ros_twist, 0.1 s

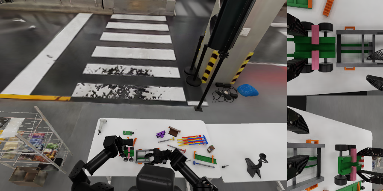R 373 5 77, 1 78 -63, 100 -1 0, 45. L 434 188 108, -1 -27 -96, -100 2 0, 48. Camera -95 78 1398, 69 -4 -72, -2 -100 3

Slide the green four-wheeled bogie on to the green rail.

right_twist: {linear: {x: -0.010, y: 0.076, z: -0.055}, angular: {x: 0.02, y: 0.07, z: -0.08}}
right_gripper: {position: 0.044}
left_twist: {linear: {x: 0.000, y: 0.000, z: 0.000}, angular: {x: 0.00, y: 0.00, z: 0.00}}
left_gripper: {position: 0.003}
